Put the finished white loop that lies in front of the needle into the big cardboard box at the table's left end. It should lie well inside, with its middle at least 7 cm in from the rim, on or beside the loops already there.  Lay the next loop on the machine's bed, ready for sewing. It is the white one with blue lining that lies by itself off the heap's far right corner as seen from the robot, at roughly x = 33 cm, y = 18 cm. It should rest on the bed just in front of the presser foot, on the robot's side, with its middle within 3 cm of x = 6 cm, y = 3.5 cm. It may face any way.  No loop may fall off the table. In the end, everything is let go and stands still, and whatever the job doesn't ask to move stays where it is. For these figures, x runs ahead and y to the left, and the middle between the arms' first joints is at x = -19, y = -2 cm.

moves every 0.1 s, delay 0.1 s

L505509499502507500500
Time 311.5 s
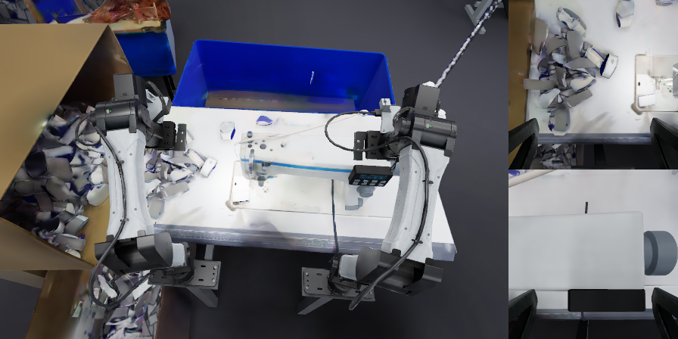C558 R579651356503587548600499495098 L442653365505589546600497495098

L511519498505513500500
L517526497508520499494
L522521499512525498494
L524516503516528497492
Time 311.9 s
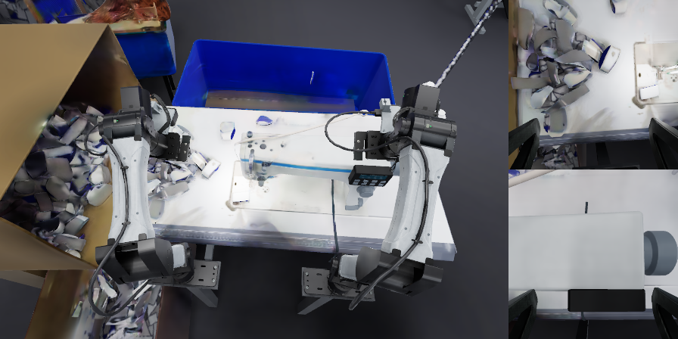C558 R579651356503587548600499495098 L445663362510590543599496485095

L524517505516529497495
L524519505516529496494
L525518505516530496500
L525517505516530495495
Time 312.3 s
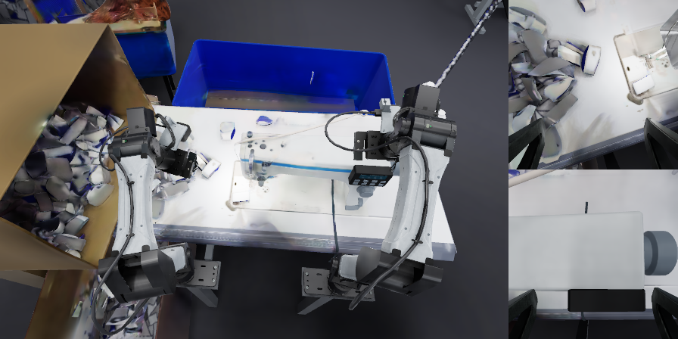C558 R579651356503587548600499495098 L451673361524586545592495462086

L526517504517530494500
L526517503516530493494
L527517502516530492500
L527516502516530492494
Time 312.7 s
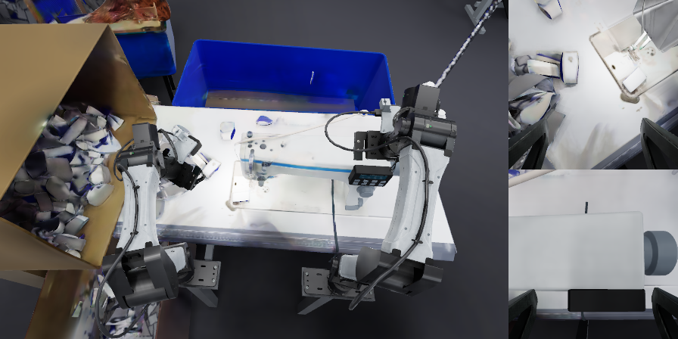C558 R579651356503587548600499495098 L457683360540581544579494440080

L527519501515530491500
L526521501513530490494
L526523500512529489500
L526522499511529489495
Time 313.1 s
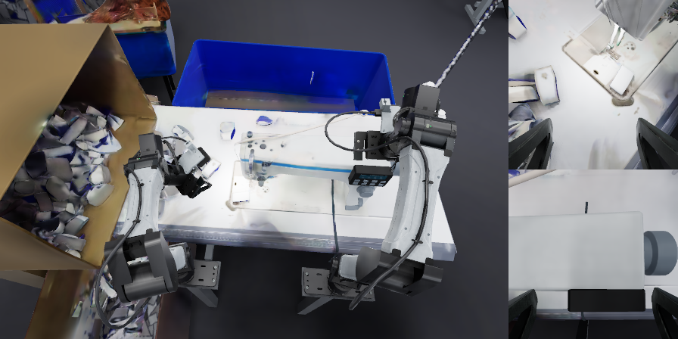C558 R579651356503587548600499495098 L463692359556574537561495421073

L526521497511529488500
L527521497511529487494
L528522495510529486500
L530523494509528486494
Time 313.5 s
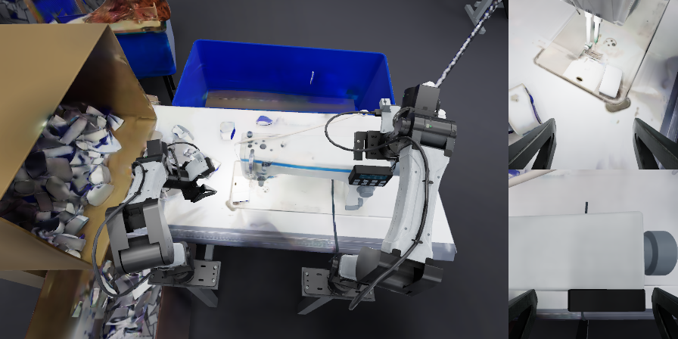C558 R579651356503587548600499495098 L468702359569568525539495408067

L530522494508527486500
L524512494507520488500
L522509496506512491500
L520505498505506492500
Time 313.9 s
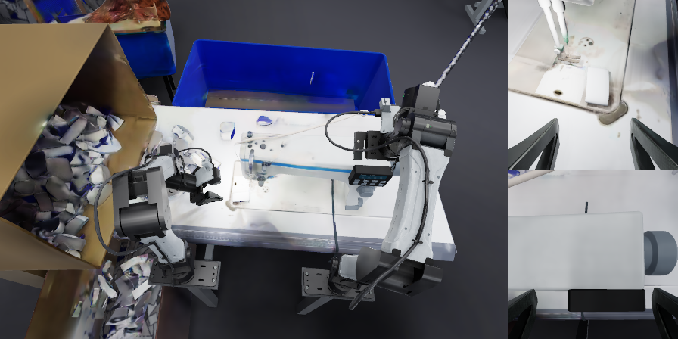C558 R579651356503587548600499495098 L474711358578562511516496401062

L521508497502504493500
L518509497500502493500
L516507498498500493500
L514505498497500493500
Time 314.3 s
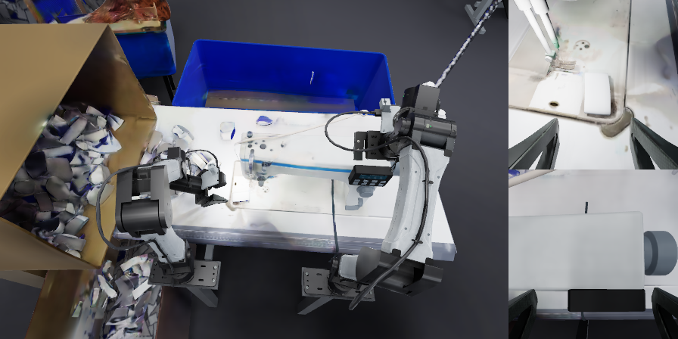C558 R579651356503587548600499495098 L478715358579561510511502401062

L513503498497500494500
L513503497496500494500
L513504495496500494500
L512505494495500494500
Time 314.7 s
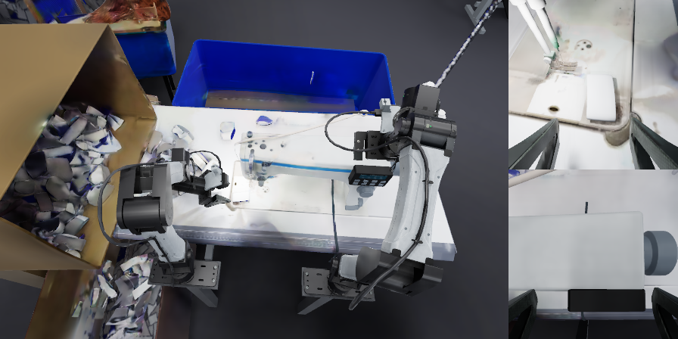C558 R579651356503587548600499495098 L480717360579560511511504401062

L510503494495500494500
L509500494495500494500
L508498494496500494500
L507497492495500494500
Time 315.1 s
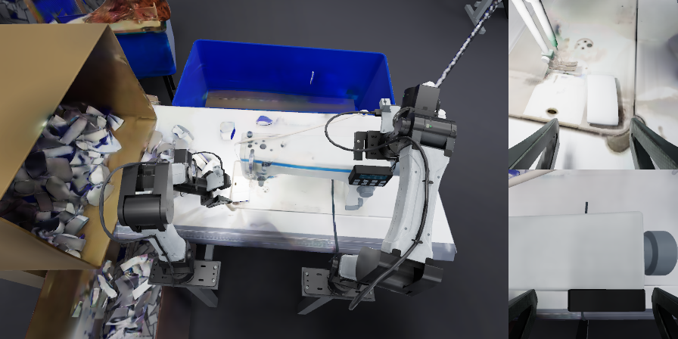C558 R579651356503587548600499495098 L481719360579560511512504401062

L507497491495500494500
L507497492495501494500
L506497492496501495500
L505498494496501496500
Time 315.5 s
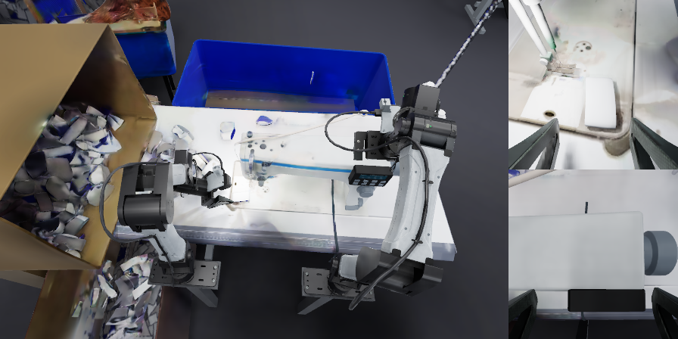C558 R579651356503587548600499495098 L482719359581558511512502401062

L503499495497500498500
L501500496497500499500
L500501496
L500500497
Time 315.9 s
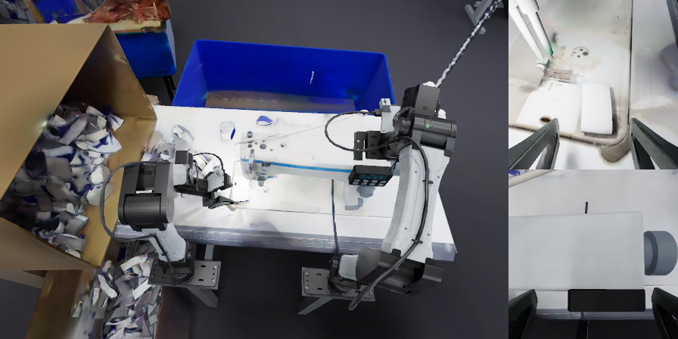C558 R579651356503587548600499495098 L483718359582556510511500401062

L499501498
hold
hold
hold
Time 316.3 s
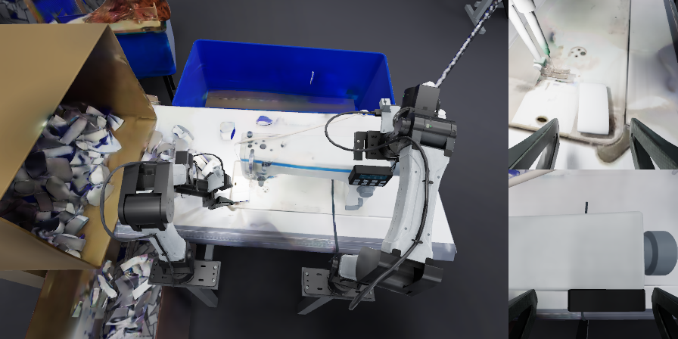C558 R579651356503587548600499495098 L483718358582556509511499401062

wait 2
L505505501
L510509501501501500500
L515514502
L517516506503501501500
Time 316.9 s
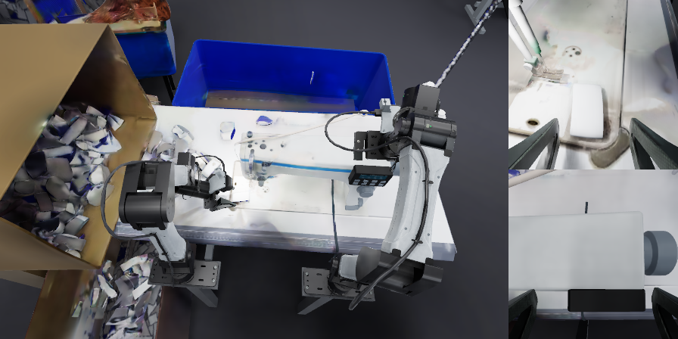C558 R579651356503587548600499495098 L485720356583556506510496401062

L514515510504500501500
L510513513506499501500
L504509513506498501495
L502505512506498501495
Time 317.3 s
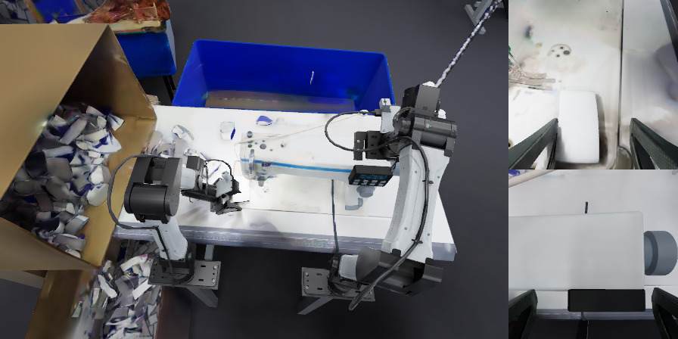C558 R579651356503587548600499495098 L490725355583556503508494400061

L500504510505498502494
L500503508504499502494
L499503507504499502494
L499503506503499502494
